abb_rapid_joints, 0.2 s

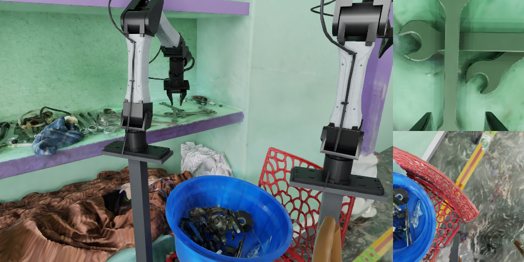R joints -14 78 98 -84 -7 -11, 274 -328 296, 45 1 -89, -2 -100 -2, 98. L joints 1 99 69 -44 -9 -26, 369 309 71, 27 15 -95, 46 -89 -1, 33. Camera -714 -176 343, 89 32 -32, 34 -94 0
T_ROB_R: MoveAbsJ [-13.9,77.5,97.7,-84.2,-7.0,-10.9], vmax, fine, tool0;
T_ROB_R: g_MoveTo 98.2;
T_ROB_L: MoveAbsJ [0.9,99.1,68.7,-43.8,-8.6,-25.5], vmax, fine, tool0;
T_ROB_L: g_MoveTo 33.2;

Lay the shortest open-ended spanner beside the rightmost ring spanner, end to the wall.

T_ROB_L: MoveAbsJ [1.8,95.8,65.0,-42.3,-5.0,-21.5], vmax, fine, tool0;
T_ROB_L: g_MoveTo 34.0;
